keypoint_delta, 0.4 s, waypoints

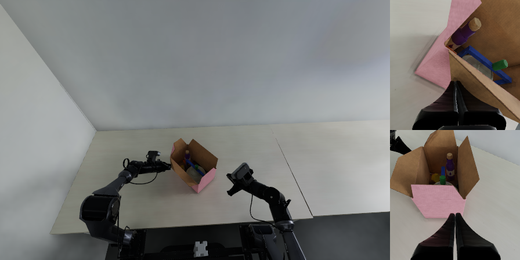R 182 731 310, -53 61 59, 75 0 66, 0. L -141 844 420, 62 67 40, 78 -52 -34, 0. Camera 987, 1 77 64, 100 -2 0

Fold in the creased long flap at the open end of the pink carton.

R500500500 L495481460507500489508500491
